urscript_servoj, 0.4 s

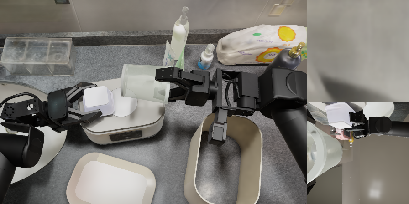R joints -35 -37 32 -84 35 -62 10, 438 -29 279, 13 99 0, 0 0 100, 84. L joints -12 31 -16 -83 -142 9 70, 446 122 172, 18 -97 14, 98 18 0, 67. Camera 147 5 854, 39 -5 -92, -2 -100 4
servoj([-0.6195, -0.6488, 0.5669, -1.4585, 0.6095, -1.0745, 0.1701]) # right
rq_move(54) # right
servoj([-0.2129, 0.5462, -0.2856, -1.4470, -2.4707, 0.1617, 1.2227]) # left
rq_move(96) # left

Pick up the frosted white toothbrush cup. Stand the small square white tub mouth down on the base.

servoj([-0.6188, -0.6477, 0.5654, -1.4582, 0.6096, -1.0751, 0.1712]) # right
rq_move(153) # right
servoj([-0.2203, 0.5273, -0.2937, -1.4006, -2.4825, 0.1930, 1.2392]) # left
rq_move(31) # left
